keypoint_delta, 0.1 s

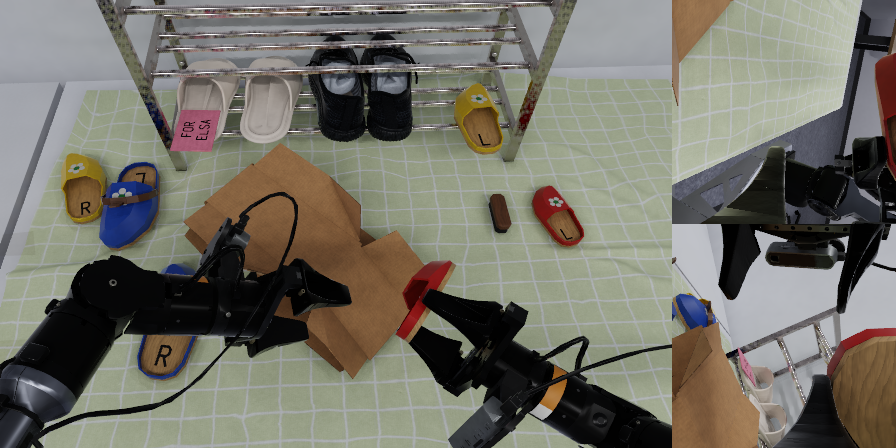R 92 512 210, -84 -13 52, 28 -93 23, 54. L -21 532 224, 83 54 16, 52 -84 12, 83. Camera 777, 0 84 54, 100 0 0

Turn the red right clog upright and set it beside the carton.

R498494492506452501484529480 L521493520504478477527479474
